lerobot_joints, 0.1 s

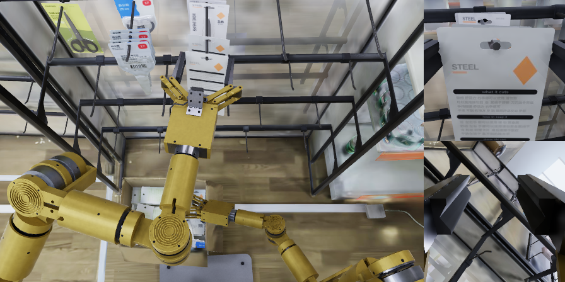R joints -102 95 82 -78 84 47 118, 328 99 599, 28 93 -24, -61 36 70, 44. L joints -40 112 -3 -72 -49 98 -90, 498 -54 1249, 96 -20 -17, -20 -98 0, 87. Camera 68 -50 1909, 35 -1 -94, -5 -100 -1
{"right_j1.pos": -101.9, "right_j2.pos": 95.3, "right_j3.pos": 82.5, "right_j4.pos": -78.3, "right_j5.pos": 83.6, "right_j6.pos": 46.5, "right_j7.pos": 118.4, "right_grip.pos": 48, "left_j1.pos": -39.6, "left_j2.pos": 111.6, "left_j3.pos": -2.7, "left_j4.pos": -71.9, "left_j5.pos": -49.3, "left_j6.pos": 98.1, "left_j7.pos": -90.4, "left_grip.pos": 96}

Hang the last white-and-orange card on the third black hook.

{"right_j1.pos": -101.9, "right_j2.pos": 95.3, "right_j3.pos": 82.5, "right_j4.pos": -78.3, "right_j5.pos": 83.6, "right_j6.pos": 46.5, "right_j7.pos": 118.4, "right_grip.pos": 49, "left_j1.pos": -41.5, "left_j2.pos": 110.6, "left_j3.pos": 0.0, "left_j4.pos": -72.6, "left_j5.pos": -52.3, "left_j6.pos": 95.8, "left_j7.pos": -91.9, "left_grip.pos": 82}
